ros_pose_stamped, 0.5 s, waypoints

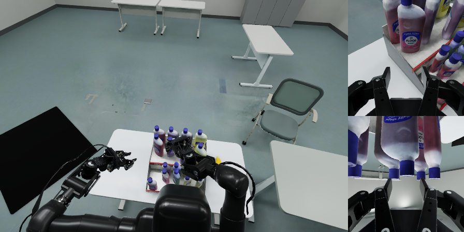R 497 49 366, 77 41 -50, -47 88 0, 53. L 380 282 309, 61 -50 -61, -64 -77 0, 55. Camera -42 8 1223, 65 4 -76, 9 -100 3
right_pose: {position: {x: 0.4967, y: 0.0486, z: 0.3657}, orientation: {x: -0.210, y: 0.840, z: 0.121, w: 0.486}}
right_gripper: {position: 0.0534}
left_pose: {position: {x: 0.3804, y: 0.2823, z: 0.3090}, orientation: {x: 0.845, y: -0.306, z: 0.413, w: 0.149}}
left_gripper: {position: 0.0546}

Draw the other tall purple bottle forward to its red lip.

right_pose: {position: {x: 0.5111, y: 0.0579, z: 0.3412}, orientation: {x: -0.207, y: 0.840, z: 0.121, w: 0.487}}
left_pose: {position: {x: 0.3802, y: 0.2827, z: 0.3086}, orientation: {x: 0.845, y: -0.306, z: 0.413, w: 0.149}}
left_gripper: {position: 0.0544}
